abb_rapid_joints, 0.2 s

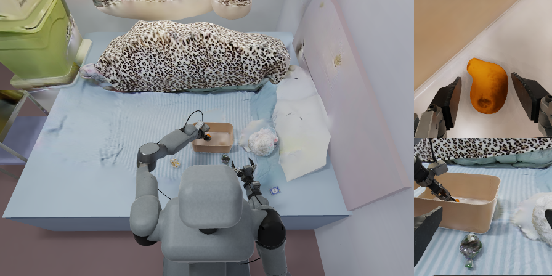R joints -101 77 33 126 11 -9 -5, 423 -197 218, 95 17 -26, 17 -99 0, 100. L joints -6 -79 71 -44 -79 28 7, 694 -9 24, 39 -35 -85, -66 -75 0, 54. Camera -133 11 1383, 51 -1 -86, 0 -100 1
T_ROB_R: MoveAbsJ [-100.6,76.7,33.2,125.9,11.4,-9.4,-4.8], vmax, fine, tool0;
T_ROB_R: g_MoveTo 100.4;
T_ROB_L: MoveAbsJ [-5.7,-78.7,71.5,-43.6,-79.0,28.3,7.1], vmax, fine, tool0;
T_ROB_L: g_MoveTo 53.8;

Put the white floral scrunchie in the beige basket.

T_ROB_L: MoveAbsJ [-7.2,-75.0,70.6,-50.6,-80.5,30.2,3.8], vmax, fine, tool0;
T_ROB_L: g_MoveTo 55.3;
